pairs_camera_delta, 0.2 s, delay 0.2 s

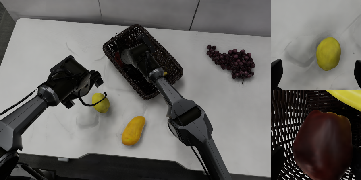R -45 -129 996, -27 -8 96, 55 80 22, 85. L -173 9 842, -5 24 97, 77 -61 19, 91. Camera 937, 0 -37 -93

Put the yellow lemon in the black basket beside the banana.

R: position x=+7 y=-1 z=-40 rotation rx=-0.9 ry=-0.1 rz=-0.9 grip=+1 | L: grip=+1
